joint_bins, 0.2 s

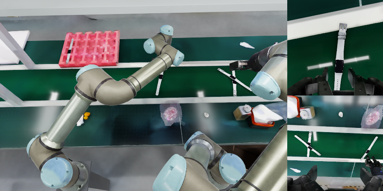R joints 45 -127 111 -96 -70 -41, 377 -432 429, 48 2 -88, -2 100 1, 88. L joints 45 -29 35 -89 -94 148, 665 -130 70, -13 3 -99, -20 -98 0, 45. Camera -99 -4 1026, 51 0 -86, -2 -100 -1

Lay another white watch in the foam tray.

128 128 128 128 128 128 255 128 127 131 126 127 129 132
